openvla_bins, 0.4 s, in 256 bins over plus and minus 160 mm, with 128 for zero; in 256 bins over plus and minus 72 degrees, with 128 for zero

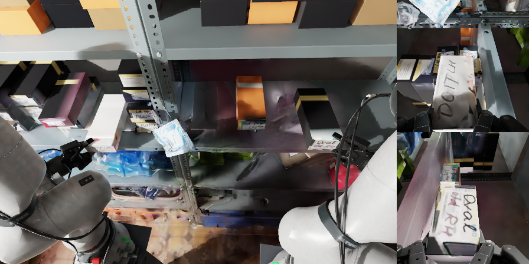R 474 30 843, -69 -56 47, -6 -60 -80, 62. L -394 49 892, 75 -55 36, 5 59 80, 52. Camera 796, -5 -59 -81

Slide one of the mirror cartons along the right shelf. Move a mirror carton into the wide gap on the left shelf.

152 140 129 128 128 128 61 134 136 136 128 128 128 37
